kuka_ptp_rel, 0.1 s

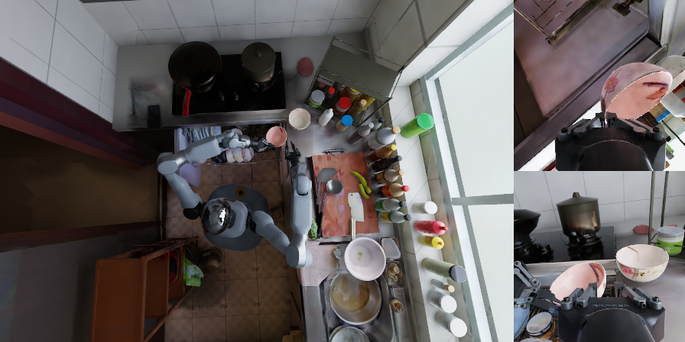R joints -40 -49 18 116 140 -21 -12, 492 -288 107, 85 35 -39, 33 -94 -11, 27. L joints 105 68 -93 -91 94 -8 -33, 469 -207 62, 20 -83 -52, 82 -15 55, 4. Camera 62 -198 1366, 18 5 -98, 20 -98 -1

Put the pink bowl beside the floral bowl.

R: PTP_REL {A1 -3.35, A2 -0.34, A3 2.14, A4 -0.92, A5 1.17, A6 0.44, A7 1.27}
R: GRIP(28.0)
L: GRIP(0.0)
